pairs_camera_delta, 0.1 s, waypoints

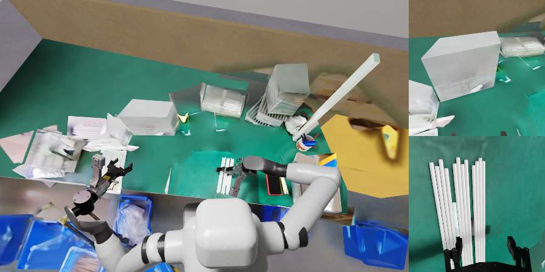R 113 215 1204, -46 26 85, -86 -34 -37, 71. L -391 132 975, 26 -49 83, 95 28 -13, 71. Camera 1227, -2 -39 -92

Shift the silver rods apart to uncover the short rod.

R: position x=+3 y=+3 z=+6 rotation rx=-1.3 ry=+7.3 rz=-3.1
